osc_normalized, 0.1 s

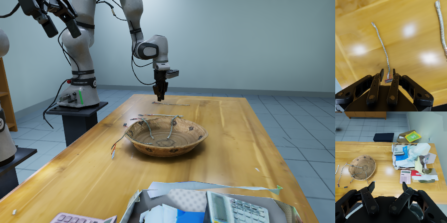R 342 -362 387, 44 -2 -90, 0 -100 2, 89. L 381 472 34, 0 0 -100, -34 -94 -1, 34. Camera 646 -858 391, -16 94 -31, 99 17 0

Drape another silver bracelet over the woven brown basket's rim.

[0.000, 0.000, 0.000, 0.000, 0.000, 0.000, -1.00, 0.000, 0.000, 0.000, 0.000, 0.000, 0.000, 0.26]
